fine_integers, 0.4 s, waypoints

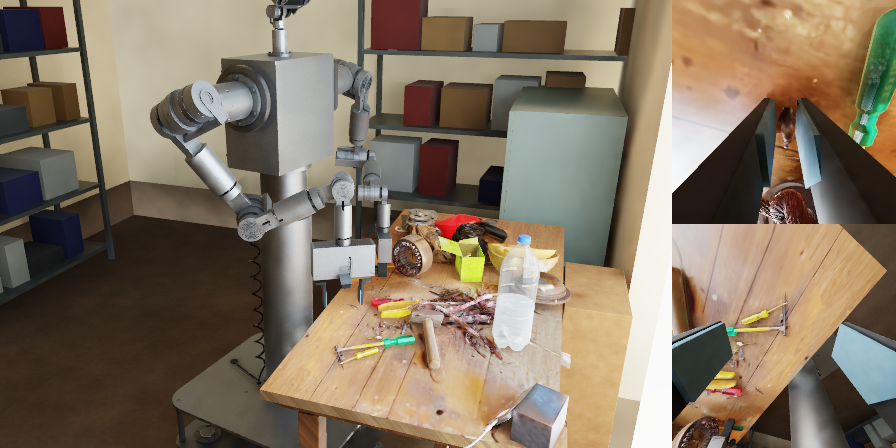R 327 -207 184, 0 0 -100, -76 -65 0, 82. L 180 328 12, 0 -1 -100, -51 86 -1, 14. Base. Camera 997 -1388 879, -47 81 -34, 86 50 0
32741,-20678,18389,28503,-13147,64,8200,17974,32795,1212,-8388,30255,-109,1446,0,0,0

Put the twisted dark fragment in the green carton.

32741,-20708,18423,28417,-13182,84,8200,18046,33068,1212,-8329,30296,-61,89,-2,3,-3
